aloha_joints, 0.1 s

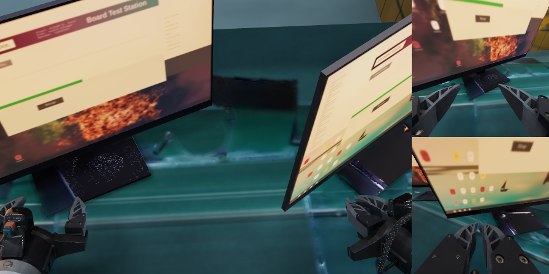R joints -96 -93 119 -114 -21 31 59, 460 -257 109, 83 34 -44, 38 -93 -1, 9. L joints 101 -99 -100 -117 17 34 -22, 490 220 110, 92 -5 -39, -7 -100 -2, 79. Camera 88 -1 803, 60 -4 -80, -6 -100 0
[1.761, -1.734, -1.754, -2.039, 0.304, 0.588, -0.389, 1.00, -1.678, -1.622, 2.079, -1.996, -0.370, 0.545, 1.033, 0.11]

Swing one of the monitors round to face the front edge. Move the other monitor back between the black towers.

[1.778, -1.750, -1.708, -2.011, 0.288, 0.531, -0.285, 1.00, -1.681, -1.632, 2.082, -1.977, -0.347, 0.499, 1.030, 0.00]
